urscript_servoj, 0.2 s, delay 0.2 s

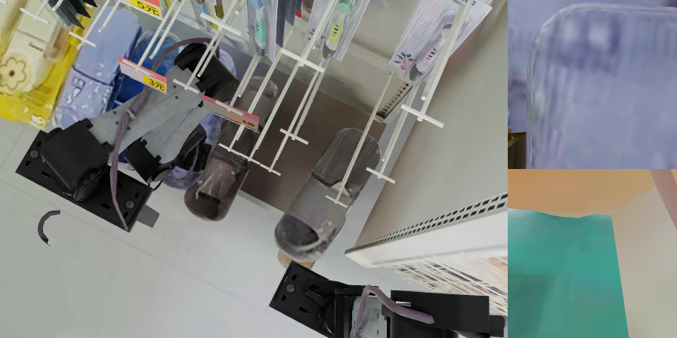R joints -65 91 94 -59 -47 -47, 267 -514 797, 83 -2 -56, -4 -100 -2, 94. L joints -21 203 58 77 -10 -27, 185 194 107, 41 4 -91, 14 -99 2, 77. Camera -11 -84 1477, 16 8 -98, 46 -89 0
servoj([-1.1349, 1.5934, 1.6339, -1.0353, -0.8280, -0.8187]) # right
rq_move(0) # right
servoj([-0.3591, 3.5430, 1.0059, 1.3515, -0.1788, -0.4764]) # left
rq_move(47) # left

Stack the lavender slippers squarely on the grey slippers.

servoj([-0.4403, 3.4387, 0.8045, 1.4596, -0.3169, -0.4295]) # left
rq_move(77) # left
